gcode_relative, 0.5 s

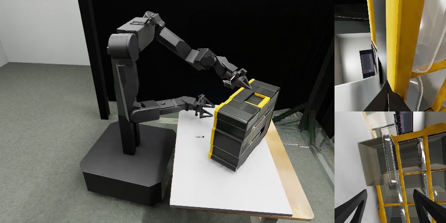R 557 -32 101, 99 -12 -9, 7 -22 97, 73. L 732 -85 309, 86 -38 -34, -31 14 -94, 0. Base. Camera 612 -1217 888, -22 80 -56, 96 27 0

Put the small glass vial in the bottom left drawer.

T1 G91 G1 X-11.9 Y-35.0 Z-0.6 A10.1 B15.9 C-6.0 S49.7
T2 G91 G1 X-0.2 Y0.1 Z0.2 A0.1 B-0.3 C-0.1 S0.0
M100 (base) 0.0 0.1 0.0
